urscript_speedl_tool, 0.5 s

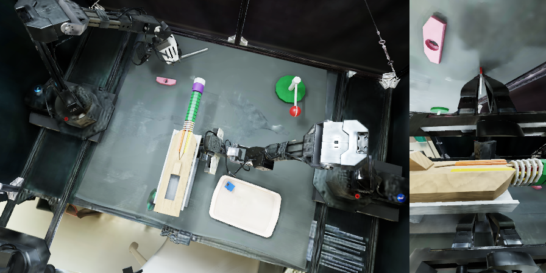R -54 897 192, -92 34 21, 22 1 98, 16. L -103 920 562, 22 97 9, -35 -1 93, 4. Camera 936, 0 97 25, 100 0 0

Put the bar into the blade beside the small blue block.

speedl(in_tool([-0.004, 0.039, -0.016, -0.08, 0.00, 0.03]), a=5) # right
rq_move(248) # right
speedl(in_tool([-0.024, -0.003, -0.105, 0.00, 0.00, 0.00]), a=5) # left
rq_move(255) # left
